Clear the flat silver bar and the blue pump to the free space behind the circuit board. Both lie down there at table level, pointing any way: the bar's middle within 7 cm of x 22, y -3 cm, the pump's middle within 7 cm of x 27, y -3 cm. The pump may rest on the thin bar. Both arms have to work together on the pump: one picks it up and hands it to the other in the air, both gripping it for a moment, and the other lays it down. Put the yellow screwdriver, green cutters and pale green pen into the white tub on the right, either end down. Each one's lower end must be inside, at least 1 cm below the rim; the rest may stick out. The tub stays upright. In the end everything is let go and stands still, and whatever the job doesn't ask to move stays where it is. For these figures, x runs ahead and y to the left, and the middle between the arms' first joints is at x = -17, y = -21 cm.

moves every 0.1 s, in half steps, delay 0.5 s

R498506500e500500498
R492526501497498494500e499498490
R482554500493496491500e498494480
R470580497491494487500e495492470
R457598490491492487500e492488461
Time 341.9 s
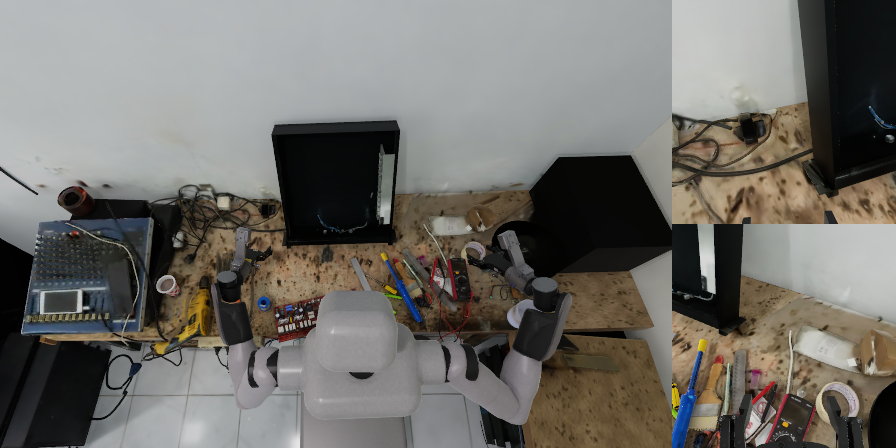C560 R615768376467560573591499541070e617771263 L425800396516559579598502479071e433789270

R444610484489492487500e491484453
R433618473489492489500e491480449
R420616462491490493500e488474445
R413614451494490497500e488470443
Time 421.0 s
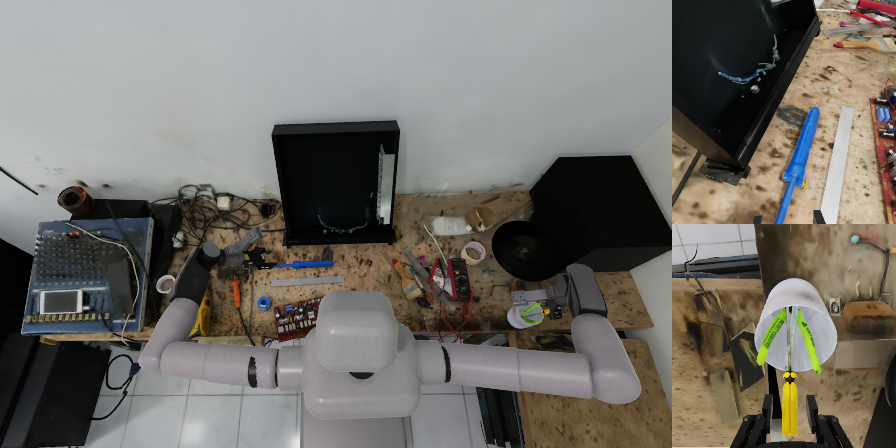C560 R677798334524597500509498600031e632692272 L436807387563572530543500410049e388736289

R496492504
hold
hold
hold
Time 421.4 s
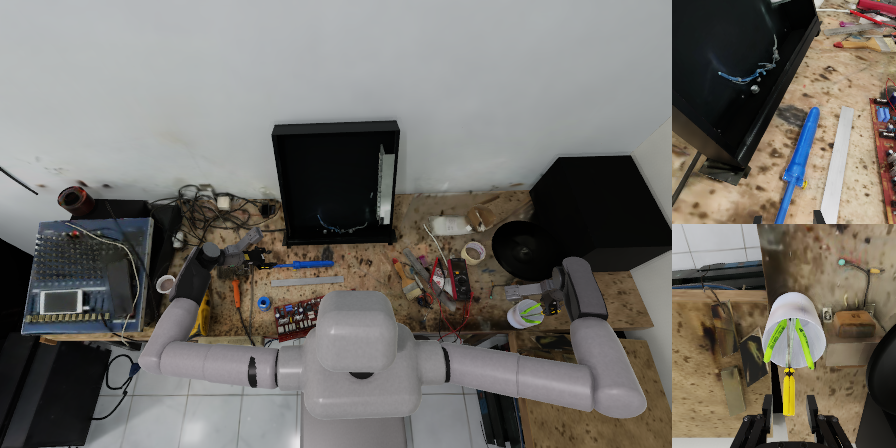C560 R667785335524597500509498600031e629689266 L436807387563572530543500410049e388736289

hold
hold
hold
hold
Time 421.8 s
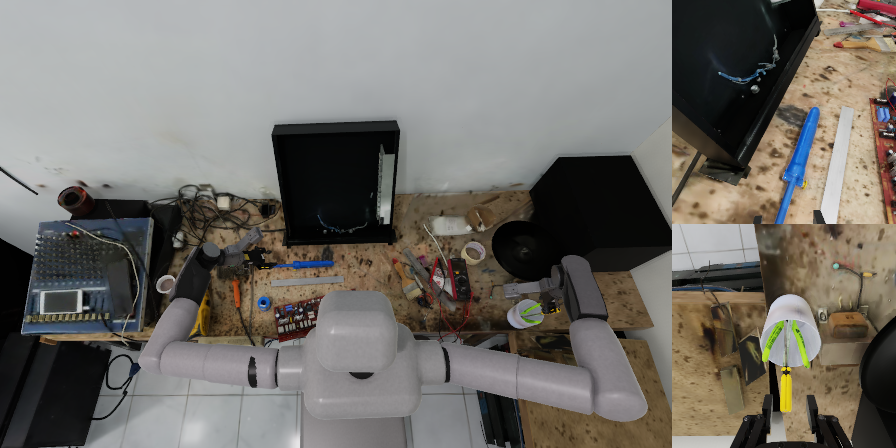C560 R667784335524597500509498600031e629688265 L436807387563572530543500410049e388736289

hold
hold
hold
hold
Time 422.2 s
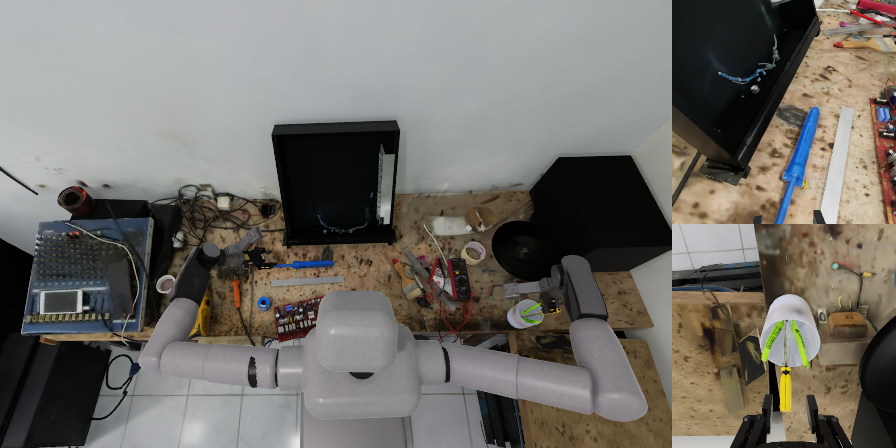C560 R667784336524597500509497600031e629688265 L436807387563572530543500410049e388736289

hold
hold
hold
hold
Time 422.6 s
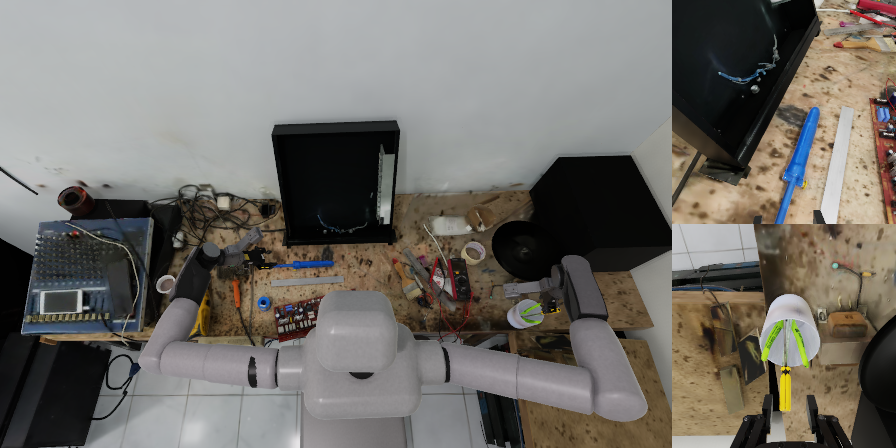C560 R667784336524597500509497600031e629688265 L436807387563572530543500410049e388736289

done
